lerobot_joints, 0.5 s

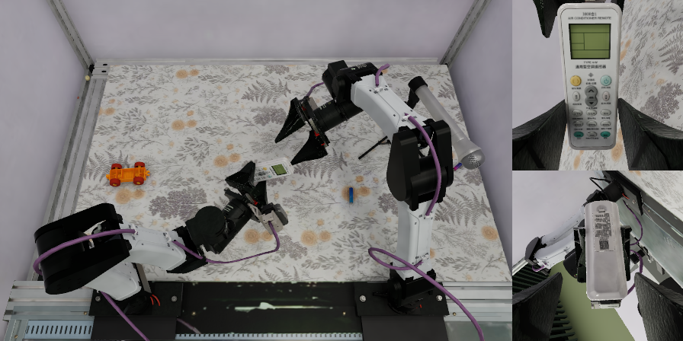R joints 17 120 102 -76 -65 25, 295 -43 207, -30 85 -42, -35 -51 -79, 69. L joints -65 82 17 68 -25 55, 241 22 179, 77 -63 4, -35 -47 -81, 46. Camera -184 21 976, 48 1 -88, 0 -100 -1
{"right_j1.pos": 17.4, "right_j2.pos": 120.5, "right_j3.pos": 102.0, "right_j4.pos": -76.3, "right_j5.pos": -65.2, "right_j6.pos": 25.4, "right_grip.pos": 81, "left_j1.pos": -65.0, "left_j2.pos": 82.4, "left_j3.pos": 17.5, "left_j4.pos": 67.5, "left_j5.pos": -25.5, "left_j6.pos": 54.6, "left_grip.pos": 55}

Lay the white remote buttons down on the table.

{"right_j1.pos": 17.4, "right_j2.pos": 120.7, "right_j3.pos": 102.0, "right_j4.pos": -75.9, "right_j5.pos": -64.8, "right_j6.pos": 25.7, "right_grip.pos": 81, "left_j1.pos": -64.9, "left_j2.pos": 81.8, "left_j3.pos": 18.3, "left_j4.pos": 67.0, "left_j5.pos": -25.5, "left_j6.pos": 54.4, "left_grip.pos": 37}
